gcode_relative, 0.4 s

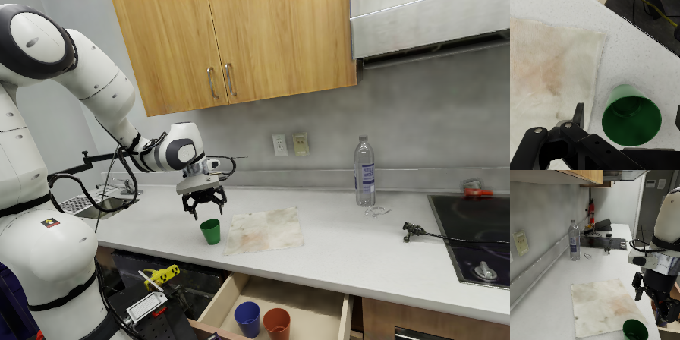R 397 230 130, 3 2 -100, -88 48 -1, 88. Camera 125 -570 542, 50 81 -31, 81 -57 -17

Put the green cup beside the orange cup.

G91 G1 X0.1 Y17.5 Z0.7 A-0.1 B0.0 C0.0 S87.8
